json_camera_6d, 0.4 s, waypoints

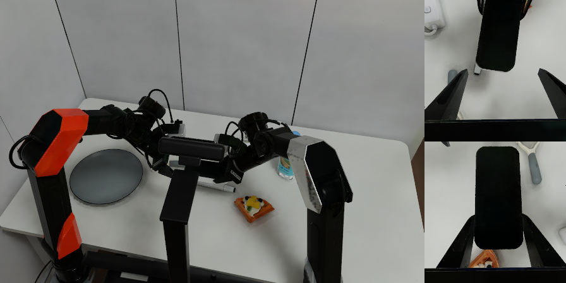R 22 88 1079, -70 39 61, 21 -69 69, 57. L -90 65 1071, 70 54 46, -6 69 -72, 93. Camera 945, -1 -71 -71
{"right": {"position": [0.022, 0.088, 1.079], "rotation": [-0.686, -0.607, -0.402, 0.212, -0.695, 0.687], "gripper": 0.057}, "left": {"position": [-0.090, 0.065, 1.071], "rotation": [0.708, -0.476, -0.522, -0.064, 0.693, -0.718], "gripper": 0.093}}

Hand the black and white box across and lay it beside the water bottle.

{"right": {"position": [0.022, 0.088, 1.079], "rotation": [-0.686, -0.607, -0.402, 0.212, -0.695, 0.687], "gripper": 0.016}, "left": {"position": [-0.144, 0.010, 1.027], "rotation": [0.691, -0.489, -0.533, -0.037, 0.712, -0.701], "gripper": 0.094}}
